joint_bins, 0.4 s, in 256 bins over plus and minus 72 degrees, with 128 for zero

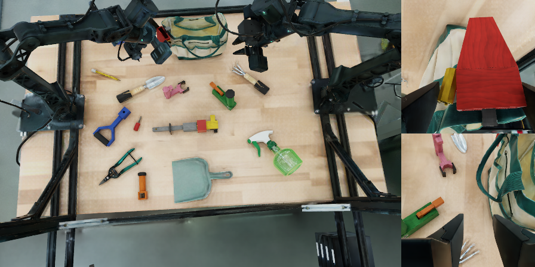R joints -25 75 54 -29 -13 -24, 120 -123 175, 7 66 -74, 99 2 11, 26. L joints 30 90 59 -22 -2 -178, 200 104 128, 33 -50 -80, 88 48 5, 68. Camera -319 11 986, 22 -1 -98, -6 -100 -1

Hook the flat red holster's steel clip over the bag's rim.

128 128 128 128 128 128 85 128 128 129 127 127 129 255
